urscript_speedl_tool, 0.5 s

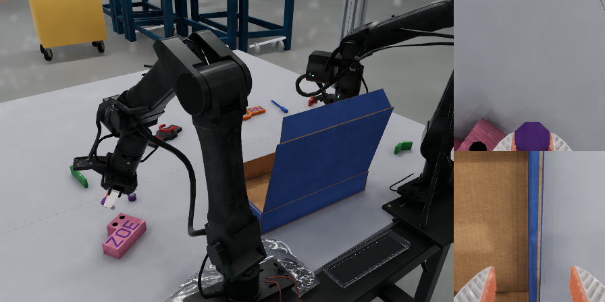R 288 514 931, 0 100 2, 85 -1 52, 45. L -263 557 728, -44 90 -3, -20 -6 98, 18. Camera 625, 0 51 86, 100 0 0

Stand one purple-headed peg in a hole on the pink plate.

speedl(in_tool([0.000, 0.000, 0.000, 0.00, 0.00, 0.00]), a=5) # right
rq_move(127) # right
speedl(in_tool([-0.028, -0.041, -0.018, -0.04, 0.62, 0.15]), a=5) # left
rq_move(243) # left
